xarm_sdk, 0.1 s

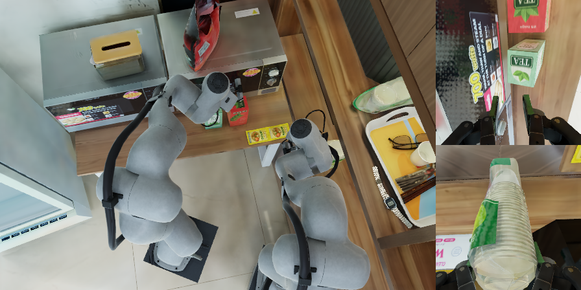R 464 -199 209, 21 -36 -91, 85 52 -1, 64. L 510 280 258, 27 20 -94, -80 -50 -34, 32. Camera -111 11 1589, 32 12 -94, 35 -94 0
right.set_servo_cartesian([463.8, -198.5, 208.9, -179.4, 24.6, 121.7])
right.set_gripper_position(632)
left.set_servo_cartesian([509.7, 279.8, 258.0, -160.4, 1.4, -57.1])
left.set_gripper_position(319)

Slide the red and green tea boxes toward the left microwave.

right.set_servo_cartesian([433.1, -241.6, 202.3, -180.0, 24.8, 122.1])
right.set_gripper_position(233)
left.set_servo_cartesian([524.1, 244.6, 245.0, -161.4, 4.9, -55.3])
left.set_gripper_position(318)
